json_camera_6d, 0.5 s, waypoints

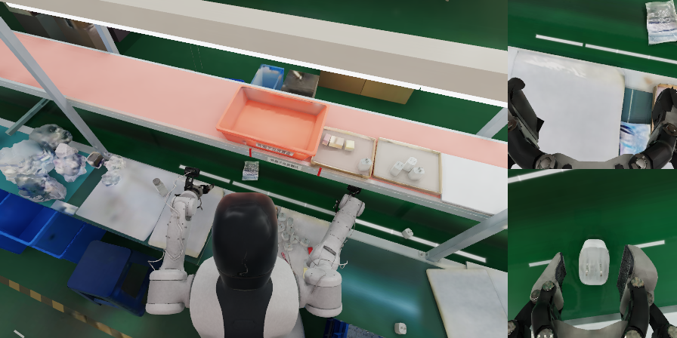R 523 212 1500, 25 15 96, 87 41 -29, 59. L -272 74 1385, 13 -36 92, 99 10 -10, 120. Camera 1412, -2 -54 -84
{"right": {"position": [0.523, 0.212, 1.500], "rotation": [0.432, -0.901, 0.027, 0.866, 0.407, -0.290], "gripper": 0.059}, "left": {"position": [-0.272, 0.074, 1.385], "rotation": [0.054, -0.929, -0.367, 0.990, 0.096, -0.099], "gripper": 0.120}}

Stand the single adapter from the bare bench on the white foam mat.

{"right": {"position": [0.523, 0.191, 1.465], "rotation": [0.435, -0.900, 0.035, 0.866, 0.407, -0.291], "gripper": 0.070}, "left": {"position": [-0.272, 0.074, 1.385], "rotation": [0.054, -0.929, -0.367, 0.990, 0.096, -0.099], "gripper": 0.120}}
